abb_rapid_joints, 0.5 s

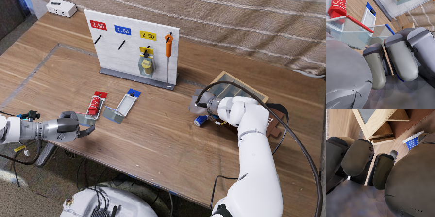R joints 5 -58 -74 -70 -98 34 -33, 640 -303 59, 39 -17 -91, -41 -91 0, 46, tips -17 -139 238, -14 -190 237, 4 -138 136, 28 -137 128, 37 -151 114. L joints 72 57 18 -135 136 -27 6, 435 117 91, 90 13 -41, 14 -99 -1, 70, tips -64 130 223, -62 209 223, -24 140 125, -1 144 121, 16 150 113. Camera 84 -330 901, 52 18 -84, 33 -94 0
T_ROB_R: MoveAbsJ [5.2,-58.0,-74.4,-69.5,-97.7,34.3,-32.7], vmax, fine, tool0;
T_ROB_R: g_MoveTo 45.6;
T_ROB_R: Set_thumb [-16.9,-138.5,237.6];
T_ROB_R: Set_index [-14.2,-189.9,237.2];
T_ROB_R: Set_middle [3.6,-138.4,135.9];
T_ROB_R: Set_ring [28.3,-136.7,127.7];
T_ROB_R: Set_little [36.5,-150.9,113.9];
T_ROB_L: MoveAbsJ [72.1,56.8,18.1,-134.8,136.0,-27.3,6.3], vmax, fine, tool0;
T_ROB_L: g_MoveTo 69.8;
T_ROB_L: Set_thumb [-63.7,129.5,223.3];
T_ROB_L: Set_index [-62.2,209.2,223.5];
T_ROB_L: Set_middle [-24.3,140.5,124.7];
T_ROB_L: Set_ring [-0.7,144.1,121.2];
T_ROB_L: Set_little [16.1,150.3,113.3];

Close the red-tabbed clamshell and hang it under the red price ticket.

T_ROB_R: g_MoveTo 48.4;
T_ROB_R: Set_thumb [-16.8,-138.7,237.6];
T_ROB_R: Set_index [-14.1,-189.6,237.1];
T_ROB_L: MoveAbsJ [70.0,55.5,20.4,-131.5,138.0,-25.9,7.8], vmax, fine, tool0;
T_ROB_L: g_MoveTo 69.0;
T_ROB_L: Set_thumb [-63.6,129.7,223.3];
T_ROB_L: Set_index [-62.0,208.8,223.5];
T_ROB_L: Set_little [16.1,150.4,113.2];
